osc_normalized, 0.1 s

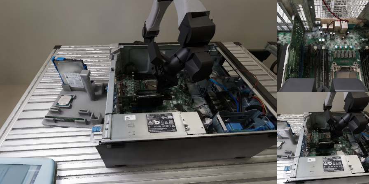R 357 176 57, 27 -55 -79, -89 -45 1, 2. Camera 747 245 451, -64 -26 -73, -39 92 2

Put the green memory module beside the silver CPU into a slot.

[0.000, 0.001, 0.002, 0.000, 0.005, -0.002, 0.57]
